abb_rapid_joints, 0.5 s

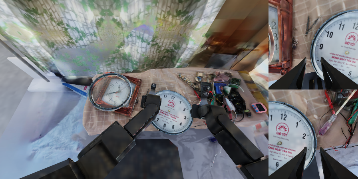R joints 9 29 15 -95 -32 -27 60, 412 -330 72, 29 -7 -95, -21 -98 0, 38. L joints 12 9 -46 71 5 34 -68, 465 -70 71, 28 -6 -96, -22 -98 0, 41. Torso joints 122. Base. Camera 216 26 686, 50 -1 -87, -1 -100 0
T_ROB_R: MoveAbsJ [9.1,29.3,15.0,-95.2,-31.5,-27.5,59.8], vmax, fine, tool0;
T_ROB_R: g_MoveTo 38.1;
T_ROB_L: MoveAbsJ [11.6,9.1,-46.5,71.0,5.3,34.3,-67.8], vmax, fine, tool0;
T_ROB_L: g_MoveTo 41.3;
Set_torso [122.3];
Set_base [0.0,0.0,0.0];

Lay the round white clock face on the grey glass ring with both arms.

T_ROB_R: MoveAbsJ [9.2,29.3,14.9,-94.6,-31.5,-27.1,59.2], vmax, fine, tool0;
T_ROB_R: g_MoveTo 39.7;
T_ROB_L: MoveAbsJ [11.6,9.1,-46.5,70.7,6.0,34.1,-67.0], vmax, fine, tool0;
